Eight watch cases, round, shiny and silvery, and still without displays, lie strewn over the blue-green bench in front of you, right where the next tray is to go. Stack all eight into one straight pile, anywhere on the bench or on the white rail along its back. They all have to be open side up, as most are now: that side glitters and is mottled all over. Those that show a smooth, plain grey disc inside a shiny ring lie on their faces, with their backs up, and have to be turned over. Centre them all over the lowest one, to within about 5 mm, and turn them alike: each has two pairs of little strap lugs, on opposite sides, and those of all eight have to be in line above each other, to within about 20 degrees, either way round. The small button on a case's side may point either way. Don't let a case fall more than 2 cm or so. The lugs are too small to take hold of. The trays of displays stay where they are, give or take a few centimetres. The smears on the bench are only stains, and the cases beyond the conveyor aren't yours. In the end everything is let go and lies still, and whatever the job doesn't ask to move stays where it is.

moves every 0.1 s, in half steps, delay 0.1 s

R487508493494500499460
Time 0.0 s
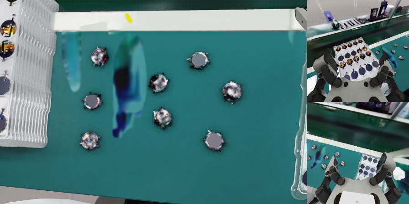C576 R550632312484559579598499520121e560644202 L353626306544527586589501454121e365649197

R474516487490502499460
R462530482486502498460e535472486
R457544479480502498477e545460485
R459558474475502495489
R459558476477502494500
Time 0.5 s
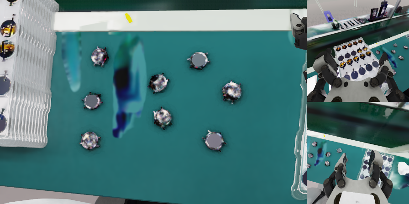C576 R540643307488572568599502516067e566638202 L353626306544527586589501454121e365649197

R460556480479502496500e533466506
R464556482478502498500e537458510
R470560479477500494500
R470560481477502496500
R468562481477504496500e515478528
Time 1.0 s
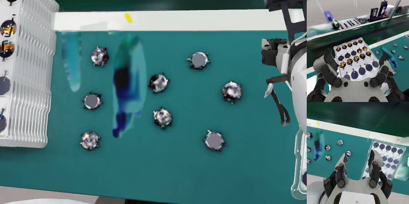C576 R532656303491583554599502513067e569634205 L353626306544527586589501454121e365649197

R466560486478504498500e516476532
R474562483477502496500
R472562485477502496500
R468562485478504498500e494498537
R466560488480504498500e498492538
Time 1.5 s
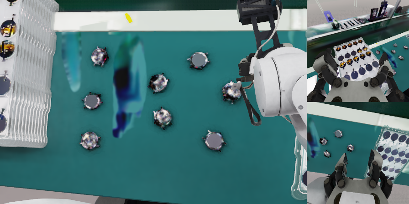C576 R523672298494593536600504509067e569633213 L353626306544527586589501454121e365649197

R476562487479502496500
R474562487478502498500
R472564485478504498500e491492543
R472562487477504496500
R477562489479502496500
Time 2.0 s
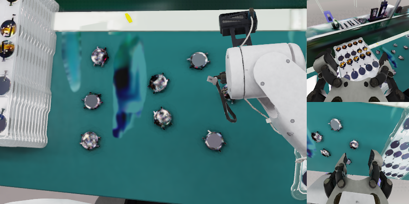C576 R517689294497598517600502505067e567632222 L353626306544527586589501454121e365649197

R477556491482502498500
R483540494486502500500
R490532497488502499500
R492530497490502499500e497488525
R491528495492502499500e499484524
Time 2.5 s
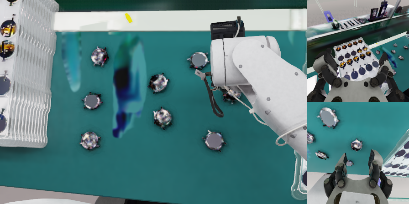C576 R513700292497600505600502503067e563633229 L353626306544527586589501454121e365649197

R500520500494502499500
R500518500494502499500
R496516498
R496508498e506480517
R500508500e510474517
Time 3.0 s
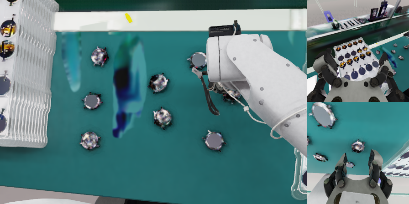C576 R511704292498600501600502502067e562631233 L353626306544527586589501454121e365649197

R510508503
R506510501
R502512500
R500510498e503488510
R500506496e503486510
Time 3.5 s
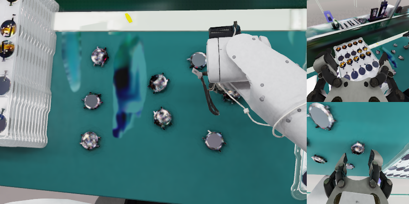C576 R511706292498600501600502502067e563629234 L353626306544527586589501454121e365649197

R506500501
R504500502
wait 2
R502514498
R502530496
R499534492
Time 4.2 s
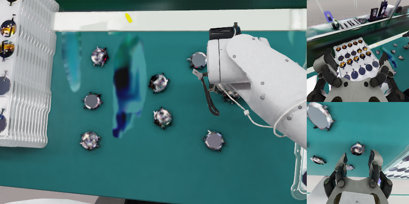C576 R513708293499600502600501501067e563628235 L353626306544527586589501454121e365649197

R497528494
R496518496e497496508
R496510496e499492510
R502502502498500498488
R502500502498500500488
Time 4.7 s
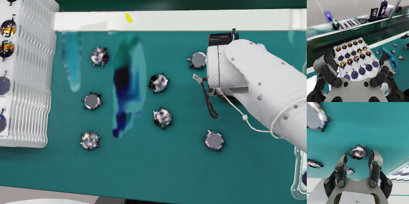C576 R513713292499600500600501501060e562629236 L353626306544527586589501454121e365649197

R498500500500500500493
hold
hold
hold
R498500498500498500460
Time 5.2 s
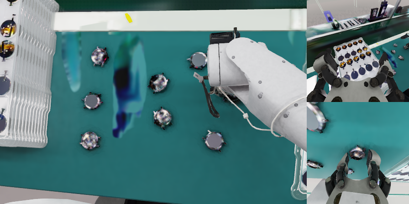C576 R512713292499600500600501501050e562628236 L353626306544527586589501454121e365649197

R498500498500500500460
R500502500500500500460
R500500500500500500460
R498486500500496500460
R494472499500492500490
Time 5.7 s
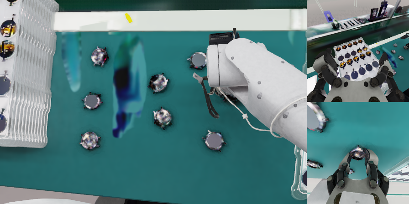C576 R512711291499600500600501503044e562628237 L353626306544527586589501454121e365649197

R475466495500480500490
R458468489500470500490
R442472484502464502490
R438476483502464502490e488478534
R437480479500464500490e484476540
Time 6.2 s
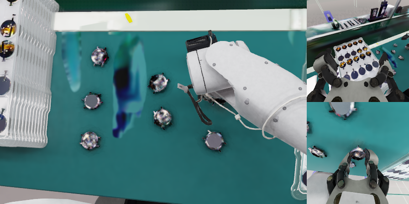C576 R501705288498600499596502527044e561626241 L353626306544527586589501454121e365649197

R440478485502462500490
R438480483500464500490
R435484481500464500490
R434486481500464500490e467478544
R435486479500464500490e465472546
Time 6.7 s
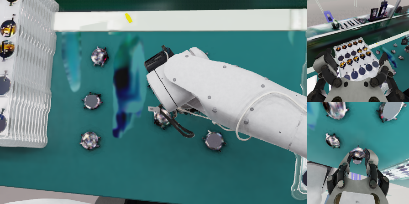C576 R484701282499600498581502559044e553622250 L353626306544527586589501454121e365649197

R438486485502462500490
R444490484502468500490
R460494488502478500490
R467498490500482500490e475474529
R471500491500482500490e475468531
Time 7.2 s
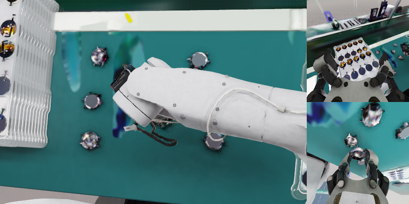C576 R473700278499600499565502576044e546619257 L353626306544527586589501454121e365649197

R478498498502484500490
R482500498500488500490
R483502496500490500490
R488500497500494500490e484478518
R494504501e488474517
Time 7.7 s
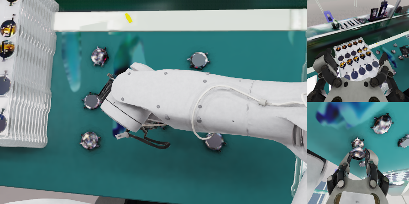C576 R468700277498600498558503582044e542616261 L353626306544527586589501454121e365649197

R503508506
R502512504
R502512502
R500508500
R500504500e495488507
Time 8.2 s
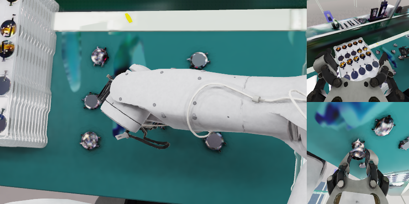C576 R468702277498600499558502582044e541613262 L353626306544527586589501454121e365649197

Re495488507
R503500506
R502500504
hold
hold
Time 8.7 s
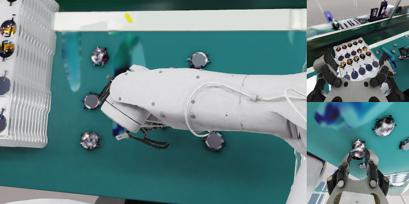C576 R469703277498600499558502582044e540613263 L353626306544527586589501454121e365649197

hold
R502516502
R504534500
R502536496
R499530494
R498518498
R500510496
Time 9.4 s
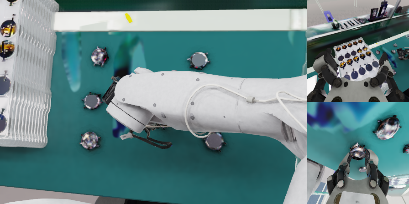C576 R469709277499600499558502581044e539615262 L353626306544527586589501454121e365649197

R498504498
R498504498
hold
hold
hold
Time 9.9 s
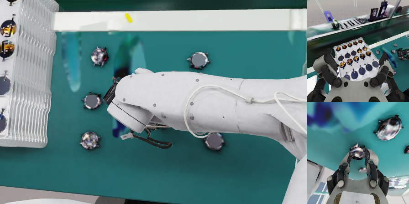C576 R469709277499600499558502581044e539616262 L353626306544527586589501454121e365649197

hold
R500500498500498500523
R500500500500498500523
R502484498500500500520
R504466498500500500505
R525462491
